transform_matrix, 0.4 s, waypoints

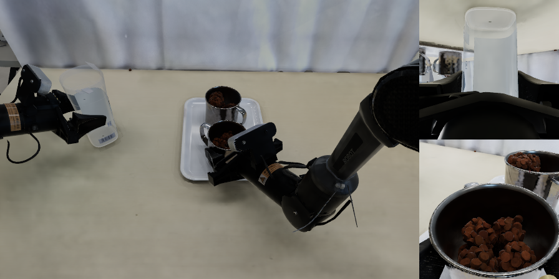R 393 -44 47, 80 51 -33, 54 -84 0, 79. L 450 242 83, 60 -70 -39, 76 65 -1, 67. Camera 5 3 492, 67 -2 -74, 0 -100 3
right matrix: 0.275 0.538 0.797 0.393 0.179 -0.843 0.508 -0.044 0.945 0.004 -0.328 0.047; gripper: 0.079
left matrix: -0.263 0.757 0.598 0.450 0.287 0.653 -0.701 0.242 -0.921 -0.013 -0.389 0.083; gripper: 0.067

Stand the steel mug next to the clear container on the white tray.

right matrix: 0.275 0.536 0.798 0.393 0.179 -0.844 0.506 -0.045 0.945 0.003 -0.328 0.047; gripper: 0.045
left matrix: -0.264 0.756 0.599 0.451 0.292 0.654 -0.698 0.242 -0.919 -0.009 -0.393 0.082; gripper: 0.034
